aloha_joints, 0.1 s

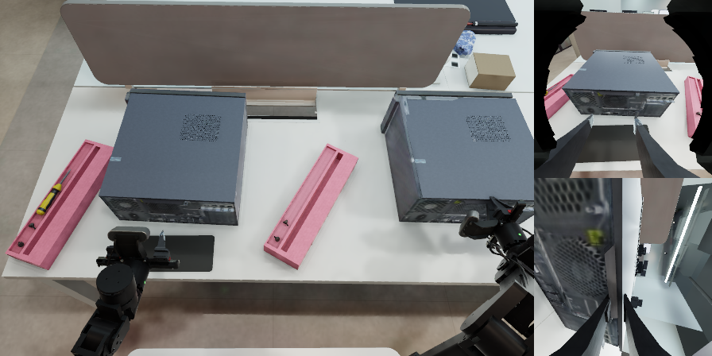R joints -50 105 60 25 -46 -105, 409 -590 161, 96 -3 -26, 26 -1 96, 18. L joints -15 42 29 -6 -12 -4, 299 263 214, 94 -5 -33, -5 -100 0, 59. Camera -4 -2 999, 50 -1 -86, 0 -100 1
[-0.261, 0.730, 0.497, -0.109, -0.202, -0.065, 0.67, -0.874, 1.837, 1.042, 0.429, -0.803, -1.839, 0.20]

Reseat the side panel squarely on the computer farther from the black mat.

[-0.261, 0.730, 0.497, -0.109, -0.202, -0.065, 0.68, -0.893, 1.794, 0.982, 0.443, -0.813, -1.844, 0.00]
